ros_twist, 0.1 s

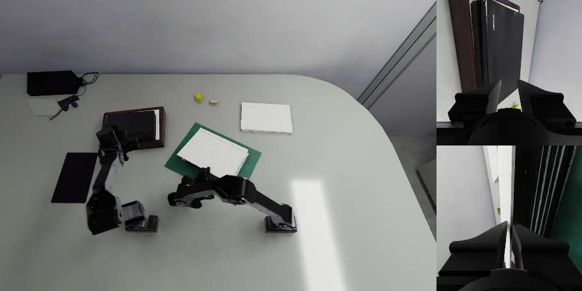R 225 17 90, 89 -33 -33, -29 16 -94, 5. L 349 386 178, 83 14 -55, 54 9 84, 27. Camera -198 -16 1028, 50 -1 -86, 0 -100 1

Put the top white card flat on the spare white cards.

right_twist: {linear: {x: 0.009, y: -0.005, z: 0.069}, angular: {x: -0.14, y: -0.06, z: 0.01}}
right_gripper: {position: 0.000}
left_twist: {linear: {x: 0.007, y: 0.001, z: 0.018}, angular: {x: 0.04, y: -0.05, z: -0.06}}
left_gripper: {position: 0.027}
